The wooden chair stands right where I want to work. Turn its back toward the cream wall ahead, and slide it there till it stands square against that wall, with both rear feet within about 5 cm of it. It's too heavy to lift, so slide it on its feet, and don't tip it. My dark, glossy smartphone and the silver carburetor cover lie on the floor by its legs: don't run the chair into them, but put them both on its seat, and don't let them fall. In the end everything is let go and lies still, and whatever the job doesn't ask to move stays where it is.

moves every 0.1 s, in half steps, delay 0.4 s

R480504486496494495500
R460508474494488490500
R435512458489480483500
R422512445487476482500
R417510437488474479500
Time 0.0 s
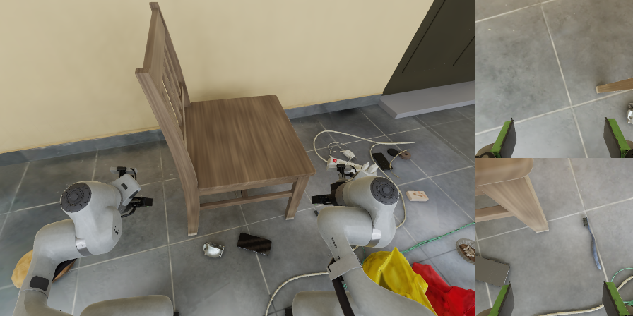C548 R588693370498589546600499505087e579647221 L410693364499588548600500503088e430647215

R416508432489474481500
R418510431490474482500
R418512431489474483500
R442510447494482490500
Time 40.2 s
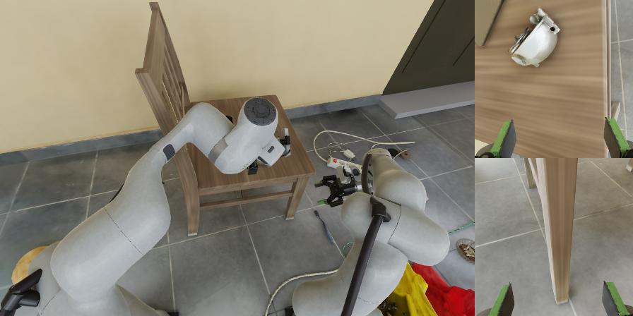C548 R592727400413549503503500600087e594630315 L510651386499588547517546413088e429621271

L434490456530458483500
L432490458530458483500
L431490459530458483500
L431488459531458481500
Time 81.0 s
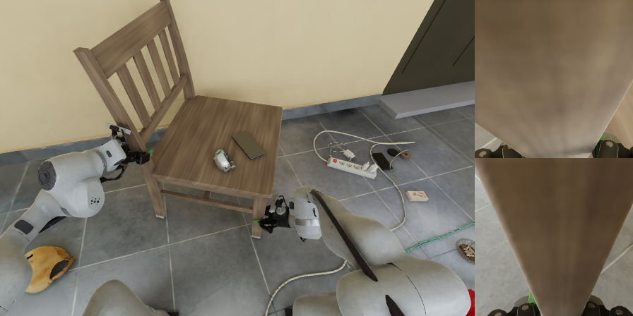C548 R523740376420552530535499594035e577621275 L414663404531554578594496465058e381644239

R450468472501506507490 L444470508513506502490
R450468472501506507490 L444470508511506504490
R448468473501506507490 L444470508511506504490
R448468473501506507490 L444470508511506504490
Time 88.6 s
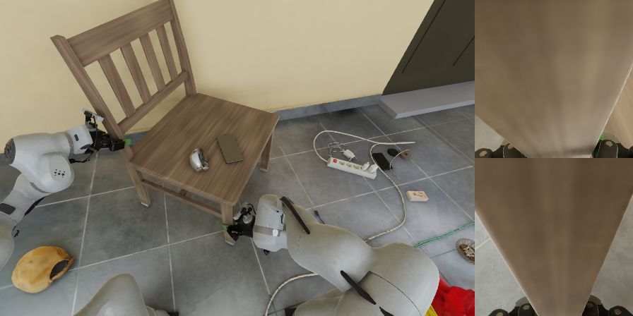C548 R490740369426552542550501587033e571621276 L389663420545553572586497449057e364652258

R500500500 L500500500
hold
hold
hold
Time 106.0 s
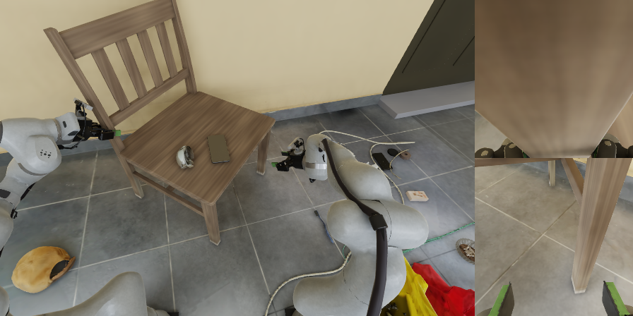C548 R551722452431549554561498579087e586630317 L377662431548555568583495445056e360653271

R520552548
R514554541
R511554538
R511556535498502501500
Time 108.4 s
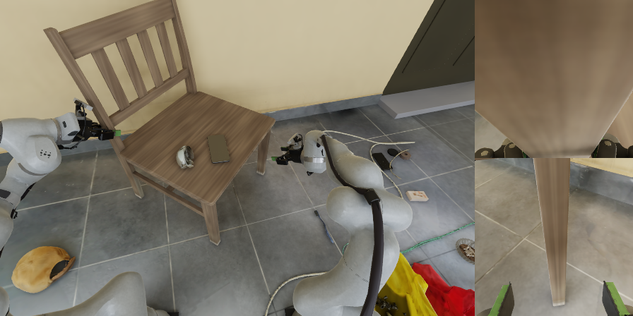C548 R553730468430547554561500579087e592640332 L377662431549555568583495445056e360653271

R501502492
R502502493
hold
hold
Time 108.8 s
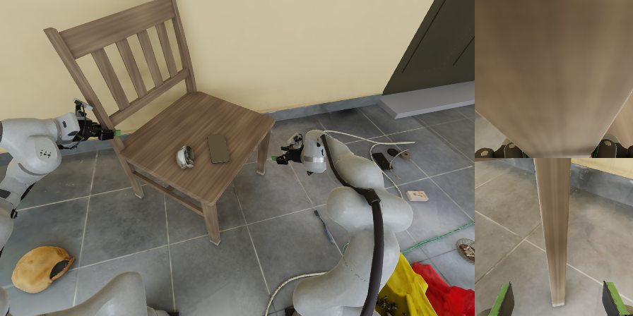C548 R553730467430547554561499579087e591640332 L377662431549555568583495445056e360653271

hold
hold
hold
hold
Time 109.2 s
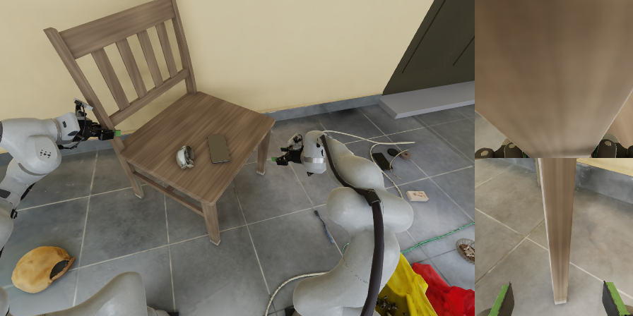C548 R553730466430548554561500579087e591639331 L377662431549555568583495445056e360653272

hold
hold
hold
hold
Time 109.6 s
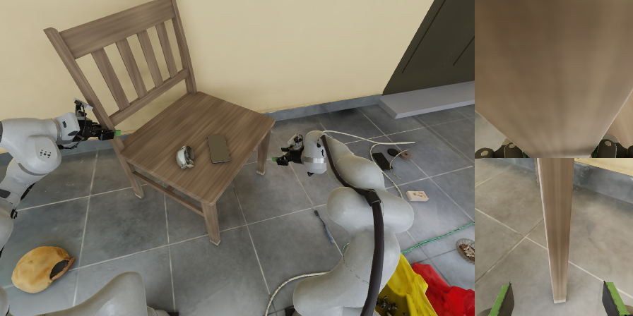C548 R554730466431548554561500579087e591640331 L377662431549555568583495445056e360653272

R485506513
R471516522
R455528536
R445538549
R456536550
R459536556
R466534555
R470530554
R472528550
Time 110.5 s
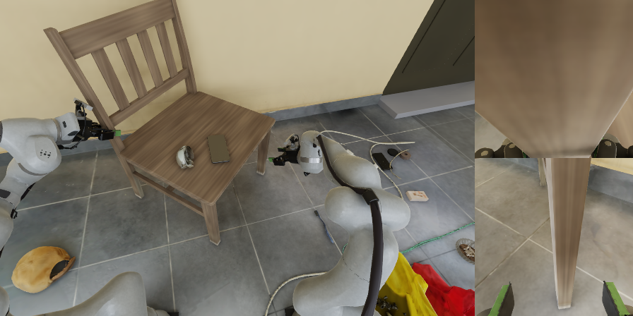C548 R547733468430548553560500580087e590641333 L377662431549555568583495445056e360653272

R474526546
R478522542
R480520538
R484518534
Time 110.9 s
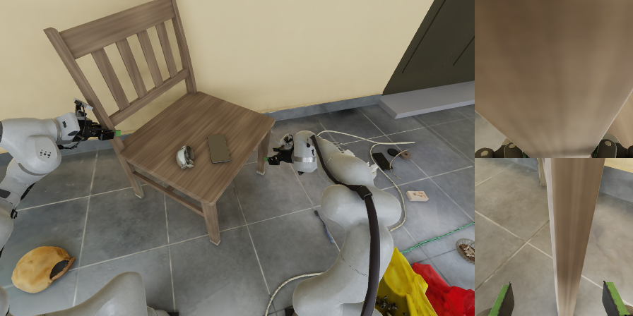C548 R543736472430548553560500580087e589645338 L377662431549555568583495445056e360653272

R486518533
R486518533
R483520533
R486518530
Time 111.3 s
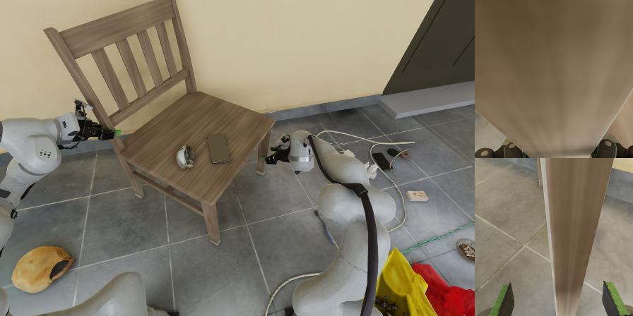C548 R540738474430548553560500580087e589647340 L377662431549555568583495445056e360653272

R489516528
R492514525500504503460
R495512525500504503460
R496510520500504503460
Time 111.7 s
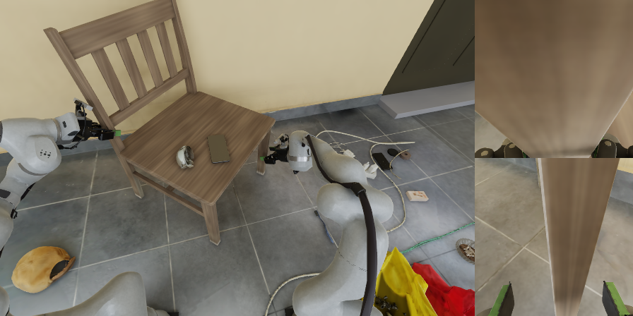C548 R539739475430548553560500580087e588649342 L377662431549555568583495445056e360653272

R497508515498504501460
R496504508498502501460
R498498504500500500460
R500496500500500500464
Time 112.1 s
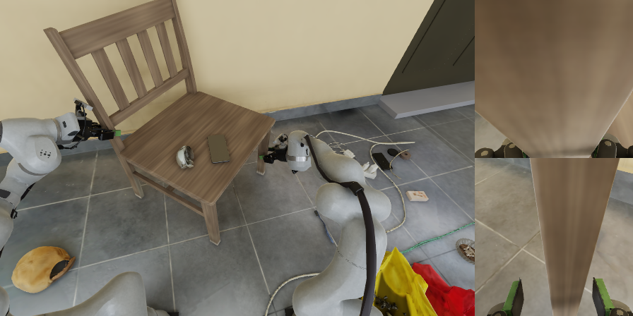C548 R538740478430547554561500580056e588650343 L377662431549555568583495445056e360653272

R500496497500500500467
R500496497500500500467
R500496497500500500467
R500496497
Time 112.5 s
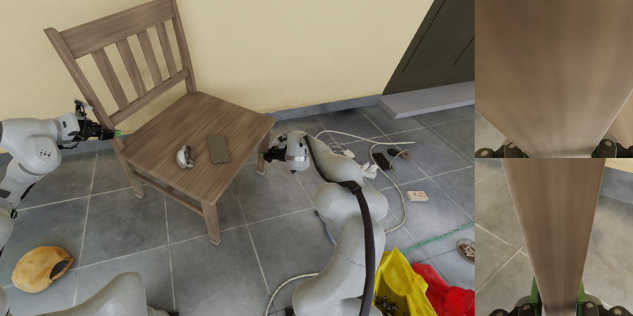C548 R538741479430547554561500579033e588652344 L377662431549555568583495445056e360653272

R500496497
R500496497
R500496497
R500496497
R500496497
R500496497
R500496497
R500496497
R500496497
R500496497
R500496497
R500496497
R500496497
R500496497
R500496497
R500496497
R500496497
R500496497
R500496497
R500496497
R500496497
R500496497
R493496495 L493500501
R486496493 L484500503500502500490
R480494488 L475498505
R471492485500502500490 L467496507503502500490
R466490482 L458496509
R459486480 L449494512503502500490
R458486481 L448494513506502500490
R458486481 L448492513
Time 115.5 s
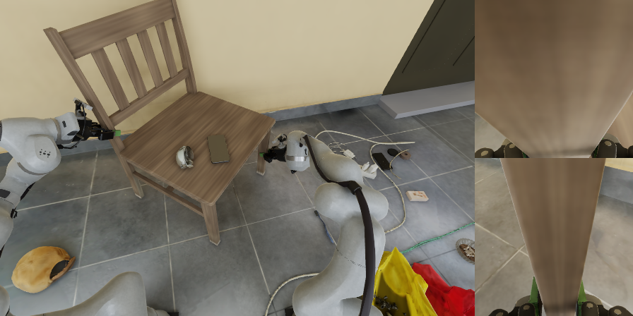C548 R538741478431548554562500578033e588651344 L377662431549555567583495444056e360653272

R457486484 L449492514506500500490
R457486484 L448492516507500499490
R456486482504496502490 L446490517508500501490
R455486481504494502490 L445490518508500501490
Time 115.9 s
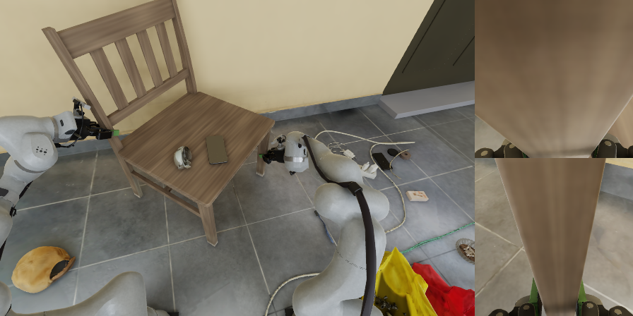C548 R536741476433549555564501577033e587649342 L375662432551556566581495442056e360653274

R455486481505494503490 L443488520510500499490
R453486479505494503490 L443488520510498499490
R453486479505492503490 L442486521511498501490
R452486478504492502490 L441486524511498501490
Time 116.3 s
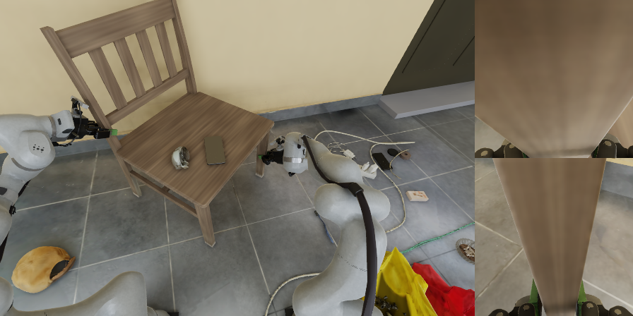C548 R535741474434549556565501576033e586648341 L373662433552556565580495441056e359654276

R451486476503492503490 L440484525513498500490
R450486475504492505490 L438484526513498500490
R448486476505490503490 L437482528513498500490
R447486474505490503490 L435482529513498500490
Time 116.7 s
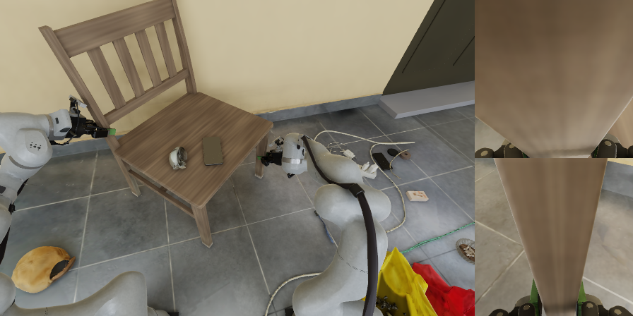C548 R534741472434549557566501575033e585646340 L371662434553556564579495439056e359654278

R447486474505490503490 L437482530513498500490
R447486474505490503490 L435480532514498501490
R447486474505490503490 L435480532514496501490
R445486473504490505490 L435480532516496500490
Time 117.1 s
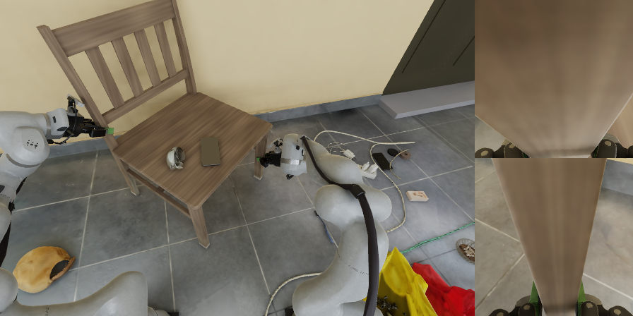C548 R533741469434549557566501575032e585645339 L369662435554556563578495438056e359655280

R445486473504490505490 L433480533516496500490
R444486471504490505490 L435482534516496500490
R444486471505490503490 L433482536514496501490
R443486470505490503490 L432482537513496500490
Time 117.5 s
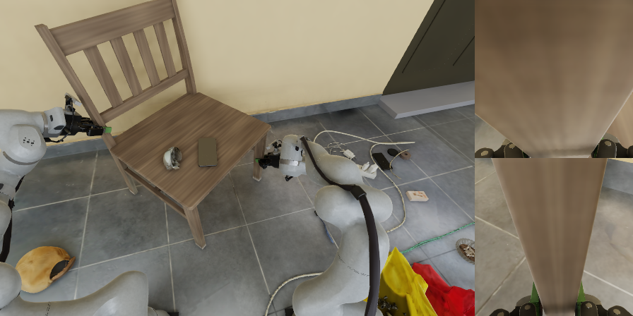C548 R531741467435549557566501575031e584644337 L366662437555556562577495436056e358656283

R443486470505490503490 L433482539513496500490
R443486470505490503490 L432484540511496501490
R500500500500500500490 L500500500500500500490
R500500500 L500500500
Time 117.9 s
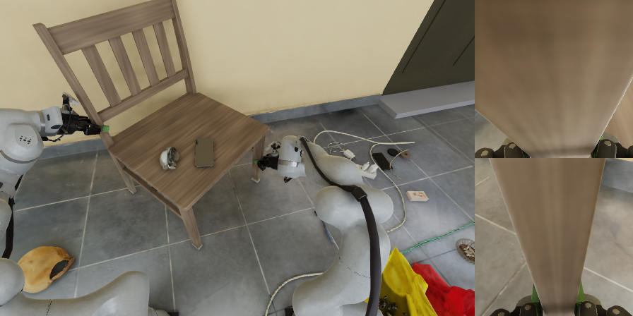C548 R529741464435549557566501575030e584642336 L363662438556555562576496435056e358657286

R508500512
R508500512
R502498509 L496498501500500500490
R495496507 L488494502
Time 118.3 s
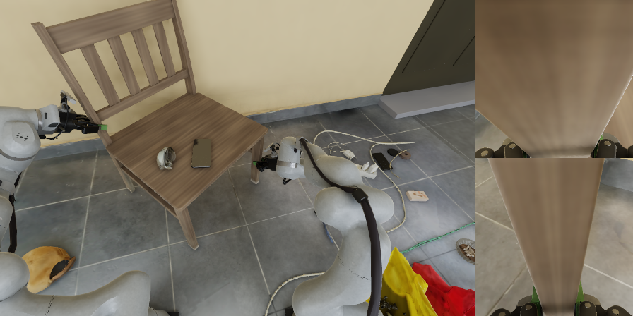C548 R528741462435550557566501575030e583641335 L362662440557555561574496433056e358658289

R488492502501502502490 L481490506
R483490499 L472488508503502500490
R475488492503504500490 L464484513
R468486488 L453480516
R466486487 L452480520507500499490
R464486486 L450480521507498499490
R464486489 L450480521509498498490
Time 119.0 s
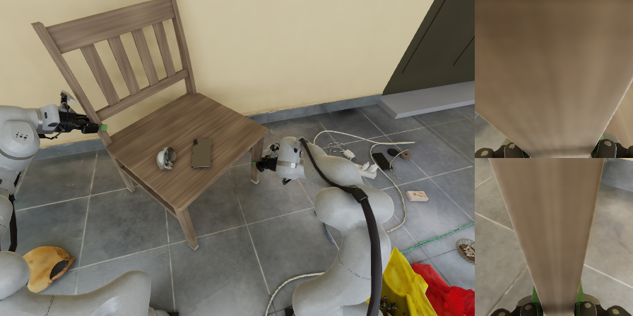C548 R528741462435549558567501574030e583641335 L362662439558556559574496432056e358659290

R463486490 L450480524510496499490
R461486488 L448480526512496498490
R460486487504496502490 L447480527512494498490
R457486487504494502490 L444480529512494498490
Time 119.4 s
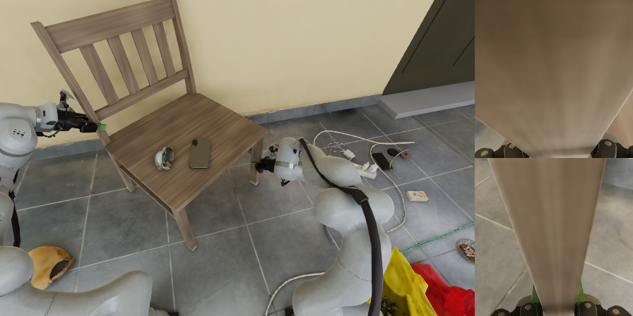C548 R526741460437550559569501572031e582640333 L360662440559557558572496431056e358659293

R456486485504494502490 L442480531512494498490
R455486484504494502490 L439480533513494500490
R452486483504492502490 L439480536513492500490
R450486482504492502490 L437480537513492500490
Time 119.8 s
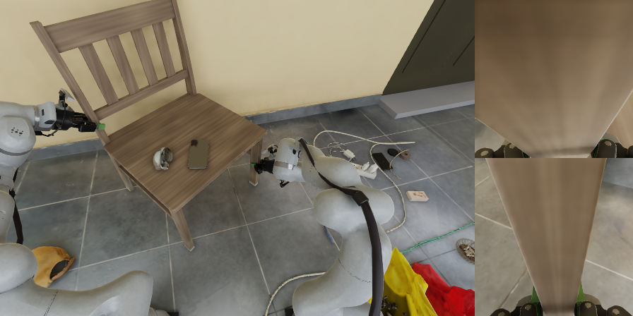C548 R526741458438550560570501572030e581639332 L359662441560557557571496430056e358660296

R450486482504492502490 L436480539513492500490
R449486480505492503490 L434480540513492500490
R446486480505492503490 L434482543513490500490
R446486480504492502490 L434482543513490500490
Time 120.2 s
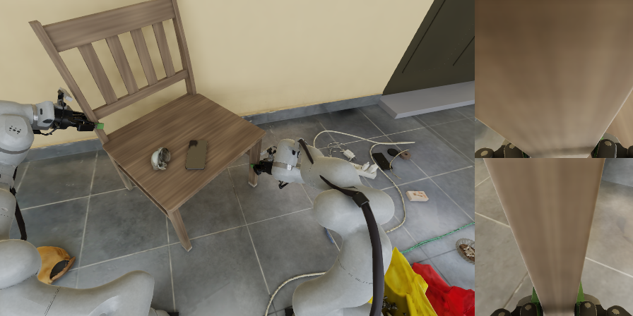C548 R524741456438551560570501571030e581638332 L357662442561557556570496428056e359661299

R446486480504492502490 L434482543513490500490
R446486480506490500490 L434482543513490500490
R446486480506490500490 L434482546513488500490
R449486483507490502490 L437482543511488501490
